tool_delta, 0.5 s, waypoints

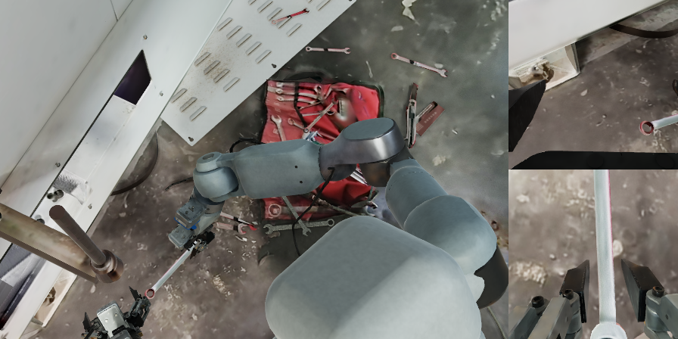R -163 1509 394, -28 91 -31, -76 -2 64, 29. L -310 1345 248, -44 59 68, 85 1 53, 101. Camera 1587, 0 93 38, 100 0 0

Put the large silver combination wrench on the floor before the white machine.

R482500555503499499471
